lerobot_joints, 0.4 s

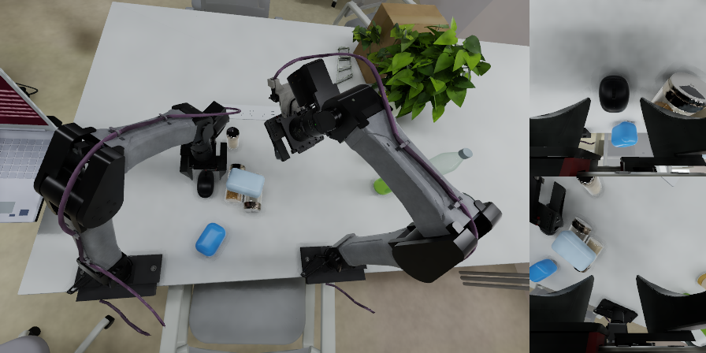R joints 30 89 88 -65 0 0, 282 -143 211, 35 22 -91, 50 -86 -1, 75. L joints -35 117 84 -57 0 -35, 274 92 35, 0 -1 -100, 0 -100 1, 86. Camera 7 3 707, 36 -14 -92, -5 -99 14
{"right_j1.pos": 30.4, "right_j2.pos": 88.8, "right_j3.pos": 88.3, "right_j4.pos": -65.2, "right_j5.pos": -0.5, "right_j6.pos": 0.3, "right_grip.pos": 86, "left_j1.pos": -34.9, "left_j2.pos": 117.0, "left_j3.pos": 84.2, "left_j4.pos": -57.1, "left_j5.pos": 0.2, "left_j6.pos": -35.2, "left_grip.pos": 99}

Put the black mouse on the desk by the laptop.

{"right_j1.pos": 30.4, "right_j2.pos": 88.8, "right_j3.pos": 88.3, "right_j4.pos": -65.2, "right_j5.pos": -0.5, "right_j6.pos": 0.3, "right_grip.pos": 86, "left_j1.pos": -35.1, "left_j2.pos": 117.8, "left_j3.pos": 81.4, "left_j4.pos": -53.9, "left_j5.pos": 0.1, "left_j6.pos": -34.4, "left_grip.pos": 100}
